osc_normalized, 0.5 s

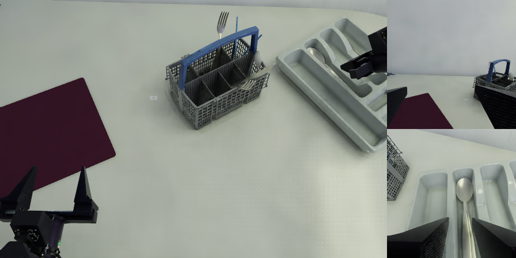R 585 -371 101, 50 41 -76, 54 -83 -9, 30. L 242 290 214, 100 -2 -3, -2 -100 4, 88. Camera 13 50 833, 46 -2 -89, -1 -100 2

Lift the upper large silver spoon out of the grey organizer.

[0.076, 0.017, -0.076, -0.003, -0.008, -0.002, 0.33, 0.000, 0.000, 0.000, 0.000, 0.000, 0.000, -1.00]
